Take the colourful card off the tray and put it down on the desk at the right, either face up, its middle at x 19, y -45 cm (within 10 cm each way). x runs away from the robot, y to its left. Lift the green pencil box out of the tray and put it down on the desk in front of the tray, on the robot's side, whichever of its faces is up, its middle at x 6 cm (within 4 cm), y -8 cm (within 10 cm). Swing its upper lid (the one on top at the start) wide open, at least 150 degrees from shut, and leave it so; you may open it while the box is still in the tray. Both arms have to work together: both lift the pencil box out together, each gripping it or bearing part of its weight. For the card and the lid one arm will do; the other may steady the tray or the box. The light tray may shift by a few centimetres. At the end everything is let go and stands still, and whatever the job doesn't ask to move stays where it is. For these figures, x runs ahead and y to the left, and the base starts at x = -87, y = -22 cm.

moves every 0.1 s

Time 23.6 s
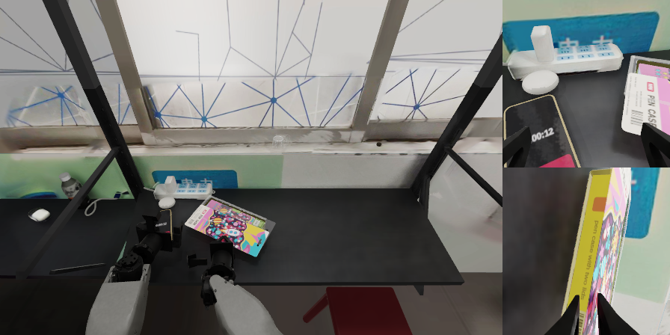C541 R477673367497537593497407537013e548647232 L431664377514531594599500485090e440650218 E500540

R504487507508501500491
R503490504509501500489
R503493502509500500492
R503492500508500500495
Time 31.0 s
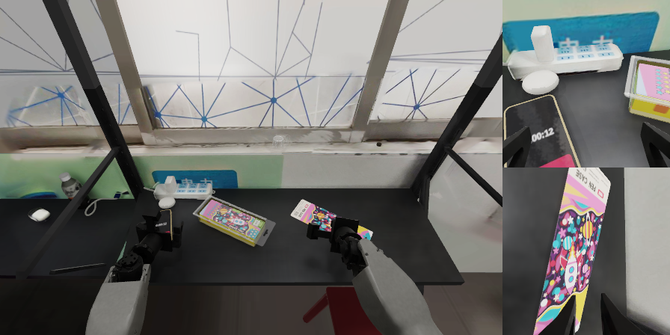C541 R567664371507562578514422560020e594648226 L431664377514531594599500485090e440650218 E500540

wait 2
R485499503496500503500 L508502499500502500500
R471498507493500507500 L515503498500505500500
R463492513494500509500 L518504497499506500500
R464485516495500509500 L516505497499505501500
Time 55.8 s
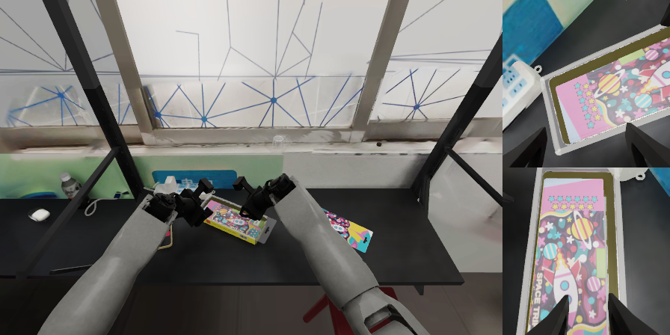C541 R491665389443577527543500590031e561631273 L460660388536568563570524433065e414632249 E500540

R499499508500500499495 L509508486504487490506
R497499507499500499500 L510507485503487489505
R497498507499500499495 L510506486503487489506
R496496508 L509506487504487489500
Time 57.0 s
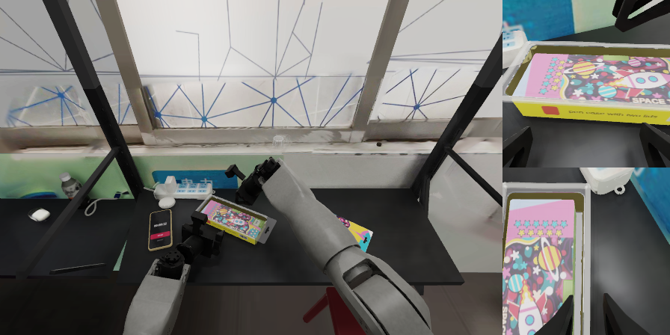C541 R487665401449583524543500590024e554617286 L466673376534539585593501463088e440650221 E500540

R502503503 L506507504502504498500
R500503501 L508504506502504499500
R500504500 L509502508502504499500
R500503500 L506501507502503499500
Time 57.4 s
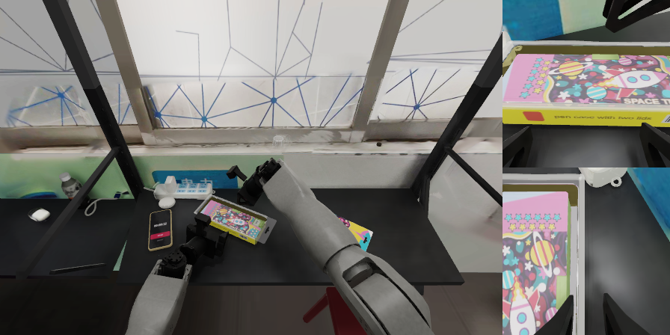C541 R488666402450583524544500590024e554616287 L470675378539537584591500458088e441649223 E500540

R499502500 L502500505
R499504500 L502499505
R499506500e505498503 L503499506
R499507500e505498503 L504498507
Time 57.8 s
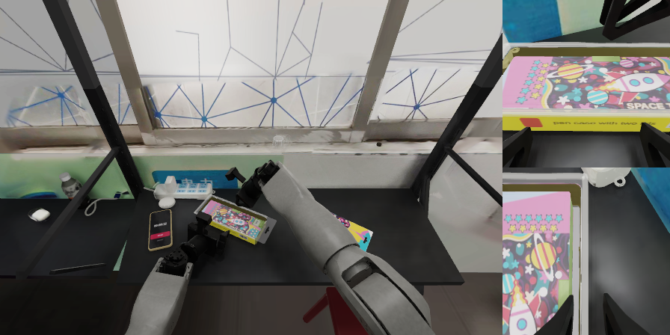C541 R486668401450583524543500590024e554616287 L470675380540537584590500457088e441649225 E500540

R502504501 L504497507
R505501503 L503498504
R503500502 L503499502
L502499501
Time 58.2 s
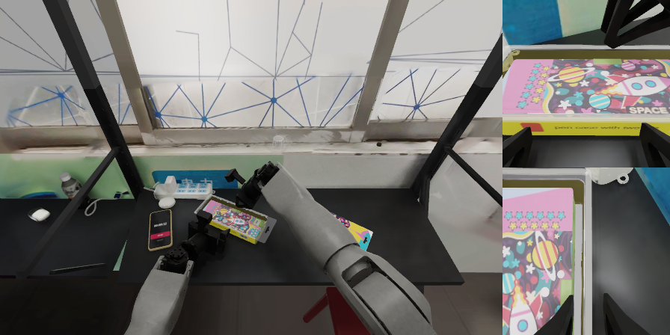C541 R487669401450583524543500590024e555616287 L471675381540537584590500457088e441649226 E500540

L502499501
L502498501
L501499501
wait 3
R502500502
R503501503
R503503503500499500500
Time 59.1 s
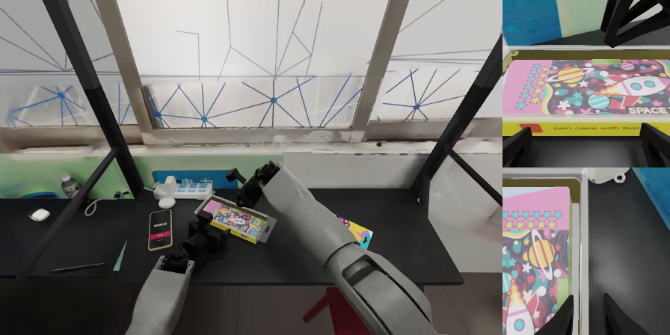C541 R488669402450583524543500590024e555615288 L471675381540536584590500457088e441649226 E500540

R502505502
R500509501
R499512499
R498509499
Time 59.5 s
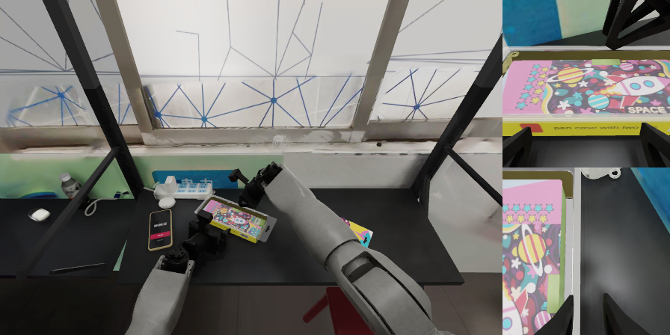C541 R489671404449583524543500590024e555614289 L471675381540536584590500457088e441649226 E500540

R499510498
R499512497e503499502
R500512497e504499502
R501510493
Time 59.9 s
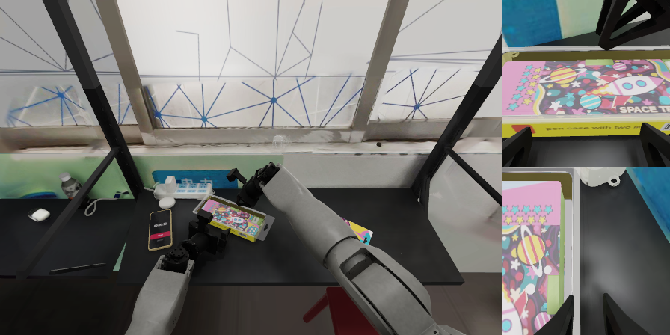C541 R487671404449582526542498591024e555613290 L471675381540536584590500457088e441649226 E500540

R501511490
R500511488
R499511487
R497507489
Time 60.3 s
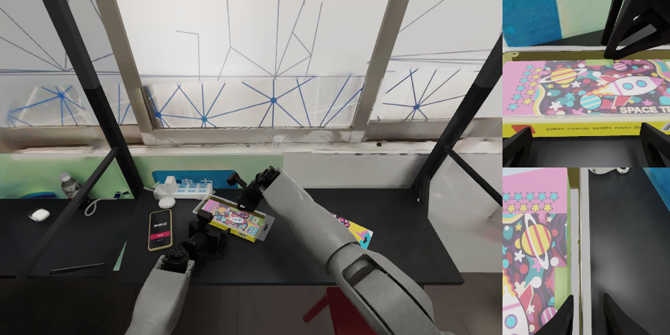C541 R488674402450583525543499590024e556616288 L471675381540536584590500457088e441649226 E500540

R497503494
R497503496
R498503496
R498503496
R498503496
R498503496
R498503496
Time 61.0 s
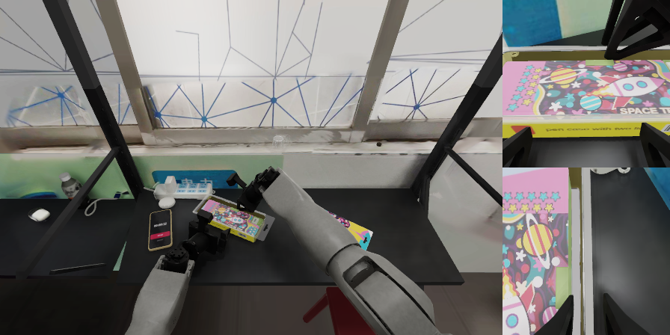C541 R488674401450583525543499590024e556616287 L471675381540536584590500457088e441649226 E500540

R498503497
R499503497
R500502498
R500502498
R499502498
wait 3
R500501503
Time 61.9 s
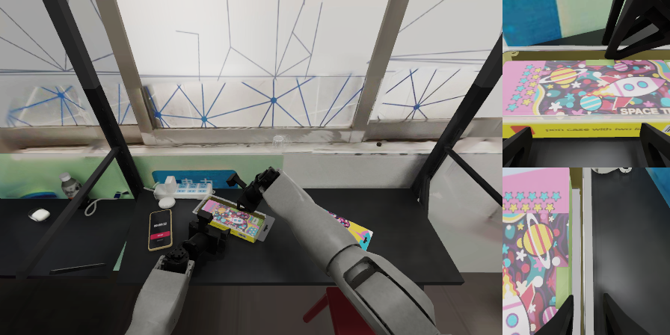C541 R488674401450583525543499590024e556616287 L471675381540536584590500457088e441649226 E500540

R501500506
R500498508
R497498509
R496500509
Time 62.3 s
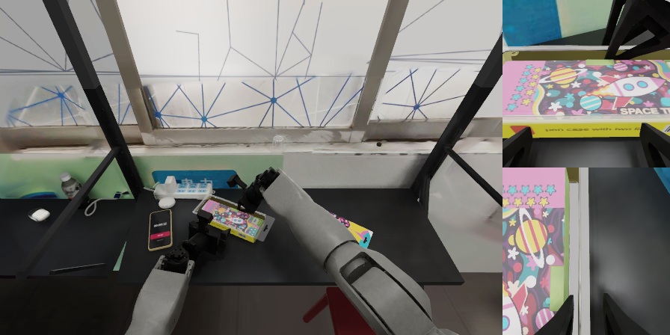C541 R488676402450584523543501590024e555614289 L471675381540536584590500457088e441649226 E500540

R495497508
R496495506
R497493506
R498492506
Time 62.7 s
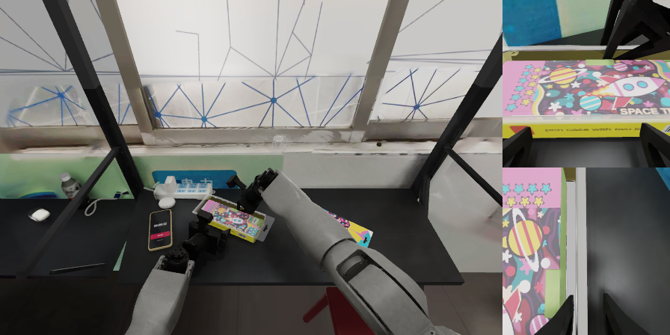C541 R487677402451584523543501590024e553613289 L471675381540536584590500457088e441649226 E500540

R498492505
R498493505
R498495504
R498495503
R499496503
R502499502
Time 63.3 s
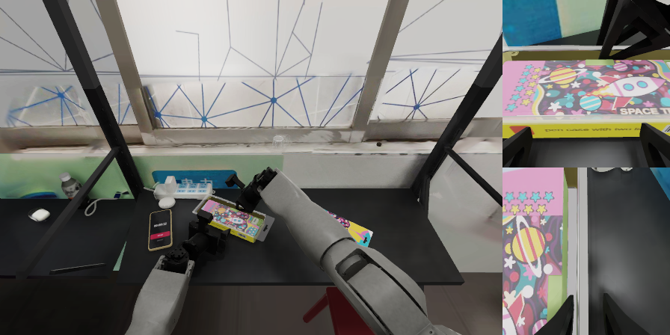C541 R486676403450583523543500590024e553613289 L471675381540536584590500457088e441649226 E500540

R502500502
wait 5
R498500498
R495500496
R496501495
